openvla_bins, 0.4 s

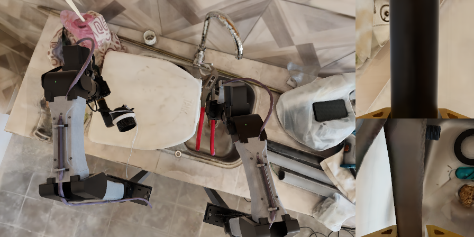R 131 -47 701, -22 -27 94, 97 4 23, 14. L -287 -95 665, -20 -6 98, 90 -41 16, 27. Camera 858, 0 -13 -99

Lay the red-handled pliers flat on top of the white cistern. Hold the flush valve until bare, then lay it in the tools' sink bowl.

63 117 110 135 139 102 0 128 128 128 128 128 128 0
